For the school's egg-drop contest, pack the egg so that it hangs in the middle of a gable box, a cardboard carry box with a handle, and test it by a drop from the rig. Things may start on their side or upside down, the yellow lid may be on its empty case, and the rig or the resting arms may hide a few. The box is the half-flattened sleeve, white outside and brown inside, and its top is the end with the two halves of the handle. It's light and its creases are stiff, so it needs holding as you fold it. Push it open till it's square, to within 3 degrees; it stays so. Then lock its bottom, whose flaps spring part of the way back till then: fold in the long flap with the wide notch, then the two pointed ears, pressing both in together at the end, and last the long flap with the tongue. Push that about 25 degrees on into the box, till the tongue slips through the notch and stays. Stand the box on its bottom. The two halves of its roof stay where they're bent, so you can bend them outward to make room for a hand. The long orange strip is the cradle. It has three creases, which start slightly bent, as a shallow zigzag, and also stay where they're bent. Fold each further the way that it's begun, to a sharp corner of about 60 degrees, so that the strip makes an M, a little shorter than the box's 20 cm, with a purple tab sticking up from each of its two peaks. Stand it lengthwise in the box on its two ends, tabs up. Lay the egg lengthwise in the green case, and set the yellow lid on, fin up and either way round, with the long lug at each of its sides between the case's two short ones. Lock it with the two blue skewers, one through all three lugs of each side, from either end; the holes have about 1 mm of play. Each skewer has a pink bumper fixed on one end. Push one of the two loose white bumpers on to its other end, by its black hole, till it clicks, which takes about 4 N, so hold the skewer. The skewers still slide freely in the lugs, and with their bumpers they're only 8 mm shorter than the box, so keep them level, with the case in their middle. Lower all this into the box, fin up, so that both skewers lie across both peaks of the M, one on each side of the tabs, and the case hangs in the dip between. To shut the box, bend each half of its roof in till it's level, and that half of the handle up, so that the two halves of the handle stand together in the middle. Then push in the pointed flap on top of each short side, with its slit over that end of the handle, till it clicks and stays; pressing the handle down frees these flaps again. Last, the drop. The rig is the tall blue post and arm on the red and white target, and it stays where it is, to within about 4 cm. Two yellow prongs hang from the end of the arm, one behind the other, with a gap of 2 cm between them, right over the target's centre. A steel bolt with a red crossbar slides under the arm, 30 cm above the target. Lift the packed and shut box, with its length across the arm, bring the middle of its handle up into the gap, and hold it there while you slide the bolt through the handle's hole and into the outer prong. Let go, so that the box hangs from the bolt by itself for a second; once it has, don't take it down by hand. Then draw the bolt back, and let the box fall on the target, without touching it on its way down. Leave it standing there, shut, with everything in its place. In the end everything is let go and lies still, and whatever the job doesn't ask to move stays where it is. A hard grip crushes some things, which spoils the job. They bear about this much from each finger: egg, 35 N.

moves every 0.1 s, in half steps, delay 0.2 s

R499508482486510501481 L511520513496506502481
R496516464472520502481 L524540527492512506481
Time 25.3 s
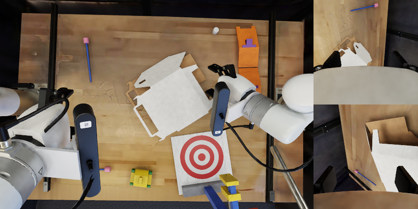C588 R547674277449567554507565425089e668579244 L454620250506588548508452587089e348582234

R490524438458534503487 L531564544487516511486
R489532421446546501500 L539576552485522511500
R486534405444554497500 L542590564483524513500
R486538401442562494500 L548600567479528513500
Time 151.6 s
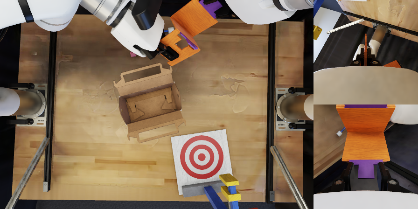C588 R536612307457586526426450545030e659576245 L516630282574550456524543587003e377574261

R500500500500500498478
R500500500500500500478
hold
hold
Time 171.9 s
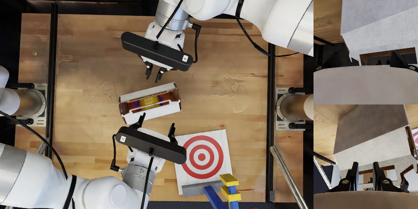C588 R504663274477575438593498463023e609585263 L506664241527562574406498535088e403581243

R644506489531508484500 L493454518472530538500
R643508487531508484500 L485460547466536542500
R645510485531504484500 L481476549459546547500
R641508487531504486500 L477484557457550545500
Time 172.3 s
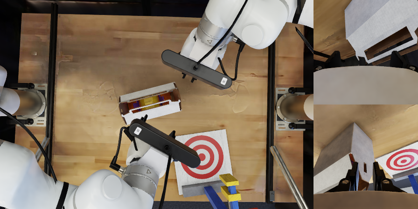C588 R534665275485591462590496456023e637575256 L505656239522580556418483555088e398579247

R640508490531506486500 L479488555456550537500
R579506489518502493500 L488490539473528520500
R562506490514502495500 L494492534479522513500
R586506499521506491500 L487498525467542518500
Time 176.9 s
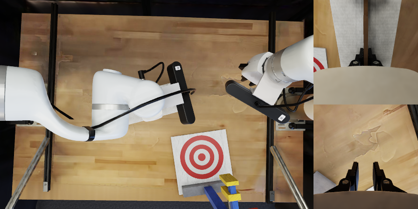C588 R579667273500600500586499449023e680584244 L498679254500600500476500597005e397578256

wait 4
L500500502500500500514
L500500502500500500514
L500500500500500500511
hold
hold
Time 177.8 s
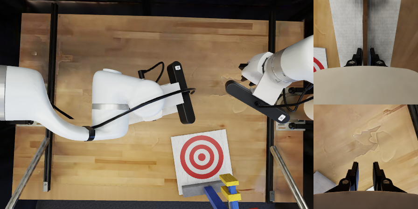C588 R579667273500600500586499449023e680584244 L498679254500600500475500597016e397578256

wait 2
L500478500
L500456500
L504422500
L502402498
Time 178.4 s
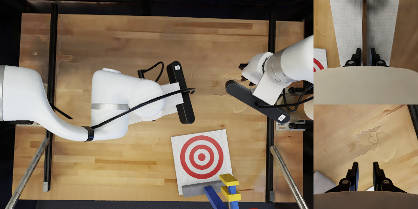C588 R579667273500600500586499449023e680584244 L497677254499600501476499597017e396577256

R474504496498512506500 L481408491501500488500
R449506489499524510500 L457426487503500480500
R421512481495536514500 L415462479507500476500
R394514476491548519500 L388488473508500471500
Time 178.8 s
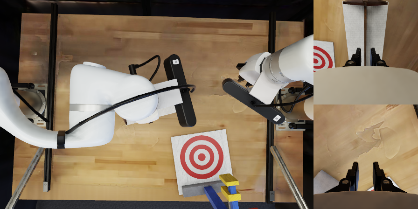C588 R575668272497600499582502443023e678583245 L495659253505600501475500597017e385575256

R384518473487552519500 L384530471509502475500
R374518470483554521500 L398560478507502478500
R386518473483548517500 L421584487505500488500
R400518476485540513500 L445592493504500494500
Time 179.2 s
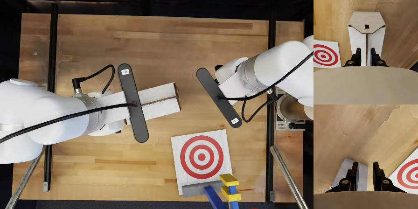C588 R551670267479598495552506415023e665577247 L476657248527596506475501597017e355576254

R429512482489528511500 L464572498
R455510489492516506500 L476548499502500500500
R478504495496508502500 L492520498
R494502498 L494508500
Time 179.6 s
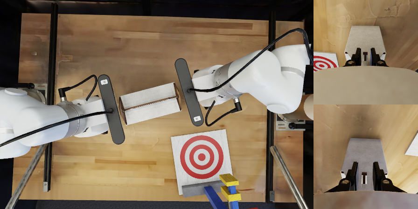C588 R532673263468594492527501404023e651575249 L466672246533594508475500597017e345579253

hold
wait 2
R488500499 L512502503
R476502495 L522504505
R472504494 L526506506
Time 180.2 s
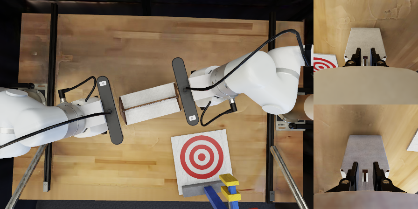C588 R530673262467594491525500403023e648574250 L466673246533594508475500597017e345579253

R472506494 L528504506
R476504493 L520504505
R482504495 L516504503
R486504497 L512504503
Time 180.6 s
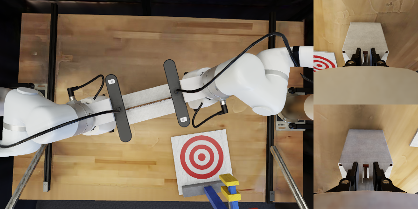C588 R525674261467594491524500403023e643574251 L471674247533594508475500597017e351577252

R490504497 L510506503
R494502498 L506504502
hold
hold
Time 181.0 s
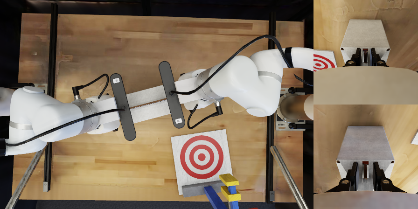C588 R522675260467594491525500403023e640574251 L474675248533594508475500597017e354576252

hold
R518492505 L480490495
R539484510 L459482490
R541480514 L461480488
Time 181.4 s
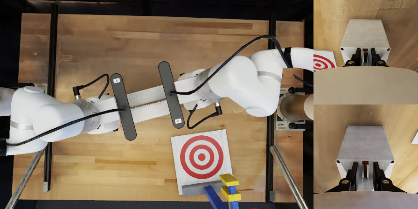C588 R523675260467594491525500403023e641574251 L473675248533594508475500597017e353577252

R537484512 L467486490
R520492507 L482492495
R506498502 L494498498
hold
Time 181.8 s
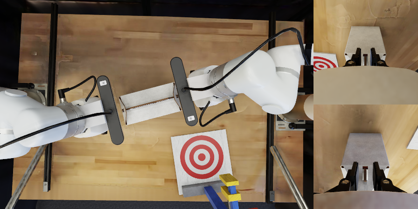C588 R530672262467594491525500403023e648574250 L466672246533594509475500597017e344580253

hold
hold
R482484497498498508508 L519488481500500498523
R463468492497498514508 L538474462500500496523
R437456484493500524505 L557460442502504492515
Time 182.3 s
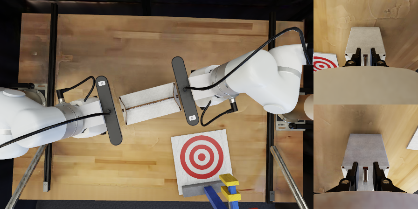C588 R529671262466594491525500403024e649574250 L466671245533594509475500597021e344580252

R417450479492500533500 L568452430501506490500
R425470481492500529500 L581444417501506490500
R435486484493500524500 L591438408503506488500
R463524490497500512500 L592436404501508488500
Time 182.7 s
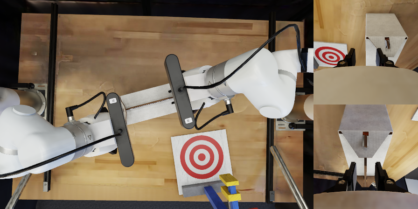C588 R515662259448584486525500403029e646574251 L478663233538592509477501597039e353577251

R486554495498500504500 L590436402501508488500
R498558500 L592434404501506488500
R504548500 L592434400499506488500
R502524500 L592432400499506488500
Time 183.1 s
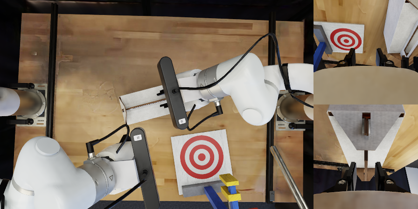C588 R508667257440578484525500403029e638574252 L497651214546588510480500598039e371574249

R500508500 L592432400499508488500
L592432400499508486500
L588434402499506488500
L575442413497504490500
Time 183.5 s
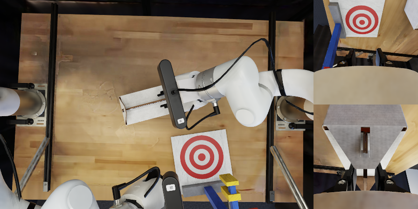C588 R508671257441579484525500403029e635575252 L516639195554584510484499599039e393577250

L566448428495504490500
L553460447498502492500
L543468457
L525482476
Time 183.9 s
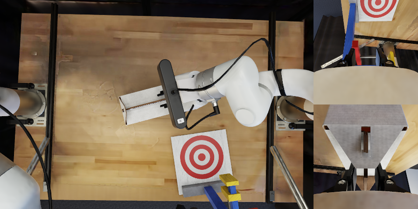C588 R508671257441579484525500403029e635575252 L530628179560580508487499599039e411585245

L510490493
L502496504
L502500502
hold
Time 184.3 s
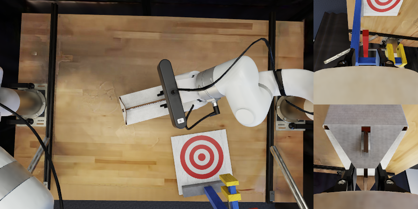C588 R508671257441579484525500403029e635575252 L534625175561579508487500599039e416589241

hold
R500500500500500500470
R500500500500500500470
R500500500500500500482
hold
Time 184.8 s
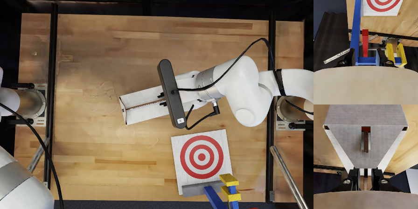C588 R508671257441579484525500403011e635575252 L534625175561579508487500599039e416589241

hold
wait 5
R502476498
R502452498
R523446491
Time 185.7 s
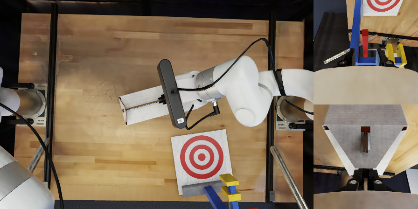C588 R508671257441579484525499403005e636575252 L534625175561579508487500599039e416589241

R545448481500504504496
R578468467
R600486456502502500496
R605494452502504500496
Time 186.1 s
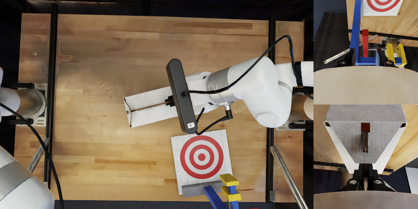C588 R516661254440579485523499403005e649575251 L534625175561579508487500599039e416589241

R603492448500504502496
R594492436500504502496
R586490429502504502496
R573490417
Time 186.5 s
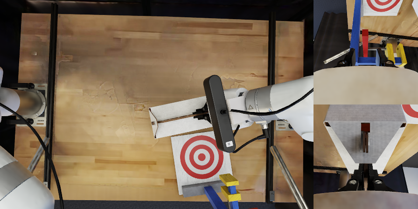C588 R537660243440579487519498402005e674581248 L534625175561579508487500599039e416589241

R563488410504502504496
R550488399504502502496
R540486393504502504496
R532488396
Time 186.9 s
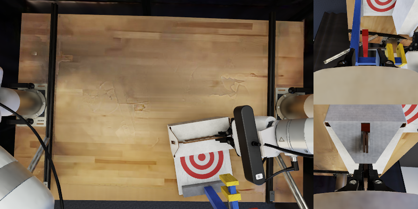C588 R552659225440580490515498401005e693593244 L534625175561579508487500599039e416589241

R530488402504500504496
R522490427
R513488449
R507494476
